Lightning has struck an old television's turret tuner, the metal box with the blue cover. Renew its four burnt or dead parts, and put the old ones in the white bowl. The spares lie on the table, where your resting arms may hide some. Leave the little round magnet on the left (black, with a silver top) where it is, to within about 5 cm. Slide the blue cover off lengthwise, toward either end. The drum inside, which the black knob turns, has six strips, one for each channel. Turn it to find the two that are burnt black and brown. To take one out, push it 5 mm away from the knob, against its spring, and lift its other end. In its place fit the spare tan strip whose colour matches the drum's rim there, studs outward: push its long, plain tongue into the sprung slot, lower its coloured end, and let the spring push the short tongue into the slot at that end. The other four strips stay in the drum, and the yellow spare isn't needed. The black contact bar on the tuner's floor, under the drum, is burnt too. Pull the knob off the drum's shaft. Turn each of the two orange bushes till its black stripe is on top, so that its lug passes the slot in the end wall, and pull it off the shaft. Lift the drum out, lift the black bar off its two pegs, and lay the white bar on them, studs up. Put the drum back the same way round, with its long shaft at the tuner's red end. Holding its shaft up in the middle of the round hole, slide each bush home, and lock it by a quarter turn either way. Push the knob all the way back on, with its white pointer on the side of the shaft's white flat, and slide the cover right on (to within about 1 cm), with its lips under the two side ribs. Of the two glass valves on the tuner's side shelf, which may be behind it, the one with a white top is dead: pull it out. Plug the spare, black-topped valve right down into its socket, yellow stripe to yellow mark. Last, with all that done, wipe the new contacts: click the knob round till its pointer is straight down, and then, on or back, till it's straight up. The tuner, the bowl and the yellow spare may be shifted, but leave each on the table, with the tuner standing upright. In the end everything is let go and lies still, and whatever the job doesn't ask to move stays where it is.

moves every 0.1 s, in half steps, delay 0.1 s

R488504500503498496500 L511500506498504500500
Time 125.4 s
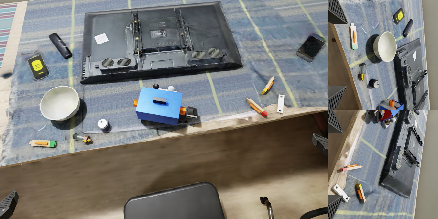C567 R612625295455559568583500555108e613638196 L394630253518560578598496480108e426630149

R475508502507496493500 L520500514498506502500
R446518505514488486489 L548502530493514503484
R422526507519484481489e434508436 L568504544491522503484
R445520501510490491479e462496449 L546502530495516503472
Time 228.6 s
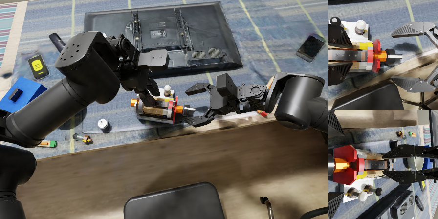C567 R514652318422561510513500599101e634593261 L493644320534594498487503401029e418594259

R506504501
R506504501
R506504503
R506504503
R506504503
R506504501
R506504501
R506504501
R506504501
R504504501
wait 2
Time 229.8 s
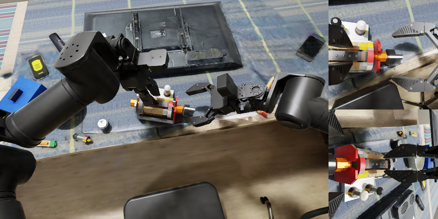C567 R515652318422562510513500599101e634594261 L493644321534594498487503401029e418594259

hold
R489510502 L498514498502502500500
R477518504 L498528498504504503500
R471522501 L499532496
R471524501500502498500 L501524494
R471524501 L500520498
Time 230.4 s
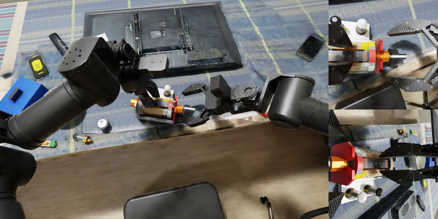C567 R511656319422562511514499599101e631596263 L493647321533594500486505401029e418595258

R470522499 L502520498
R482514501500500500460 L500514498500500500471
R494506499500500500460 L503508496500500500471
R500502500500500500460 L502504498500500500479
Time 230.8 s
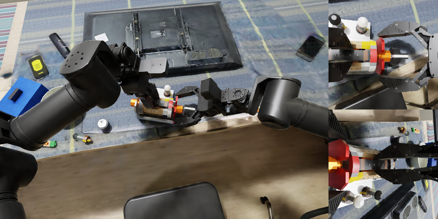C567 R506659319423562512514499599092e628599266 L492650321533594500486505401021e418596258

R500500500500500500460 L502504498500500500479
R500500500500500500460 L502504498500500500479
R500502500500500500460 L502504498
L498504498
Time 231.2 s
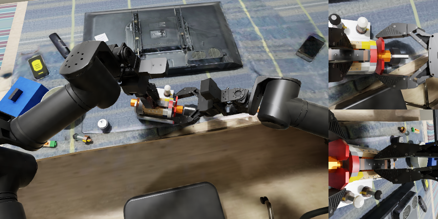C567 R506659319423562512514499599088e628599266 L492650321533594500486505401021e418596258

L494502499
L492502501
L490502500
L488502500
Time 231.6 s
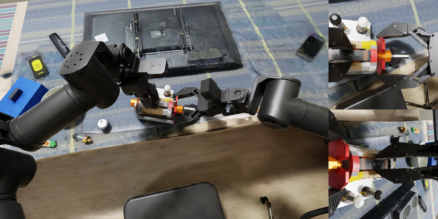C567 R506659319422562512514499599088e628599266 L492650321533594500485505401021e417596258

L488502500
L492502501
L496502499
L496500499497500493490
